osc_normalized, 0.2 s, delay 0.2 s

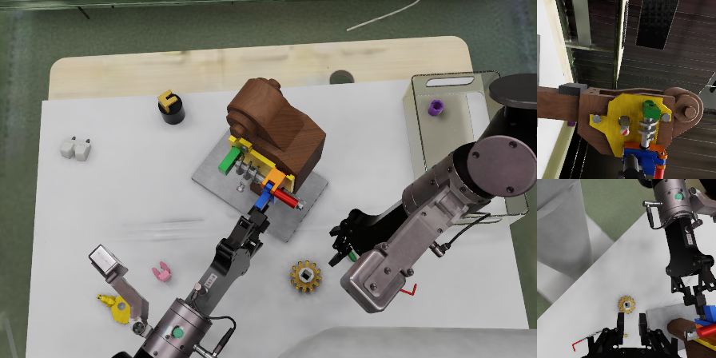R 236 -33 275, -24 49 -84, 72 67 18, 17. L 304 74 212, 81 -59 1, 9 13 99, 16. Camera 112 64 964, 32 -1 -95, -3 -100 0

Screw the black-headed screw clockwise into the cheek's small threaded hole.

[0.000, 0.000, 0.000, 0.000, 0.000, 0.000, 0.53, 0.000, -0.002, -0.006, 0.183, -0.141, -0.001, 1.00]
